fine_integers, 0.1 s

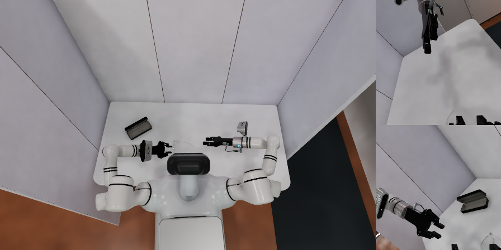R 307 -108 239, 22 93 -30, 69 -37 -63, 50. L 290 91 193, 23 -78 -58, -86 12 -50, 25. Camera -183 6 1336, 48 -2 -88, -5 -100 -1
30719,-10807,23916,-18544,-5977,-7314,4984,28989,9114,19277,14449,-21304,12599,2487

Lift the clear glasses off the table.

31759,-12807,23689,-19710,-4474,-6914,4296,29921,8863,18192,13452,-24433,12050,2372
